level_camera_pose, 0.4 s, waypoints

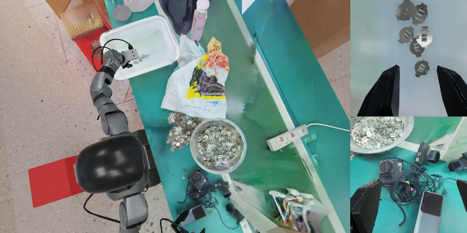R 75 662 -276, 62 59 52, 64 1 -77, 80. L -254 843 464, 21 91 35, 34 27 -90, 37. Camera 875, 0 98 18, 100 0 0
R519666181562559552564501423080 L436711366521591535534527410037

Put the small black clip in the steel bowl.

L437710366521591536533528410038
